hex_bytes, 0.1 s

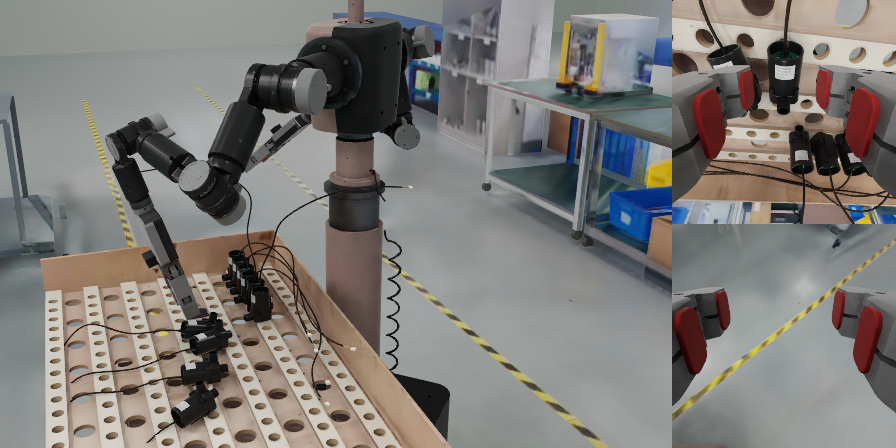R -283 703 2541, -70 65 29, 38 -1 92, 106. L -347 792 1608, 27 95 13, -41 -1 91, 67. Base. Camera 896, 0 34 94, 100 0 0

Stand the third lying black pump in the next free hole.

80080080080080080000080C7FA8058008008005D0800800800
